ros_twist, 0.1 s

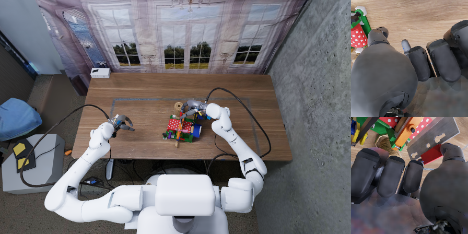R 516 -15 230, -27 49 -83, -93 7 35, 38, tips -68 -137 234, -65 -185 235, -26 -135 139, -12 -143 129, 5 -151 122. L 448 291 181, -18 -41 -89, 82 44 -37, 31, tips -69 148 218, -69 189 219, -32 147 125, -13 153 117, 9 153 118. Camera -107 31 1335, 48 0 -88, 1 -100 1

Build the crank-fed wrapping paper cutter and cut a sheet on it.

right_twist: {linear: {x: 0.001, y: -0.156, z: -0.077}, angular: {x: 0.66, y: 0.58, z: -0.74}}
right_gripper: {position: 0.000}
right_thumb: {thumb_x: 0.000, thumb_y: 0.000, thumb_z: 0.000}
right_index: {index_x: 0.000, index_y: 0.000, index_z: 0.000}
right_middle: {middle_x: 0.000, middle_y: 0.000, middle_z: 0.000}
right_ring: {ring_x: 0.000, ring_y: 0.000, ring_z: 0.000}
right_little: {little_x: 0.000, little_y: 0.000, little_z: 0.000}
left_twist: {linear: {x: 0.000, y: 0.000, z: 0.000}, angular: {x: 0.00, y: 0.00, z: 0.00}}
left_gripper: {position: 0.030}
left_thumb: {thumb_x: 0.000, thumb_y: 0.000, thumb_z: 0.000}
left_index: {index_x: 0.000, index_y: 0.000, index_z: 0.000}
left_middle: {middle_x: 0.000, middle_y: 0.000, middle_z: 0.000}
left_ring: {ring_x: 0.000, ring_y: 0.000, ring_z: 0.000}
left_little: {little_x: 0.000, little_y: 0.000, little_z: 0.000}
